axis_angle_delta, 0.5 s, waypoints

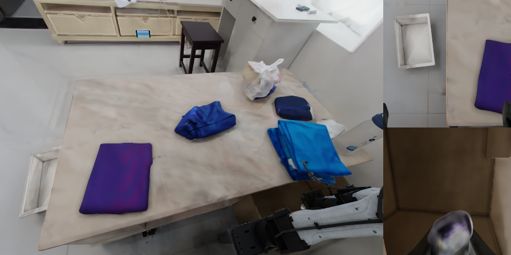R 35 -536 382, 17 -17 -97, -98 0 -17, 25. L 275 336 756, 47 0 -88, 2 -100 1, 98. Camera 55 -1 1011, 54 -24 -80, -25 -96 12

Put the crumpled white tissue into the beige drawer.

right position: 1.5 -3.1 -14.3; rotation: -0.74 -0.64 -0.19 6.2; gripper: 2.3
left position: 0.0 0.0 0.0; rotation: 0.13 -0.96 0.25 0.1
